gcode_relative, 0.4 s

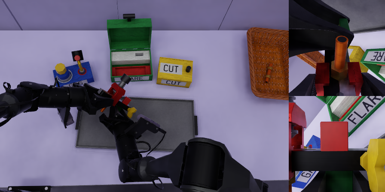R 276 51 81, 89 25 -38, -13 -65 -75, 26. L 293 83 137, 17 -85 -51, 72 46 -52, 44. Camera -4 -6 855, 39 -4 -92, -1 -100 4

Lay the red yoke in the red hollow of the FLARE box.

T1 G91 G1 X0.5 Y-0.1 Z0.1 A0.0 B0.0 C0.0 S0.6
T2 G91 G1 X-0.7 Y2.4 Z2.6 A0.1 B-3.2 C3.0 S0.0
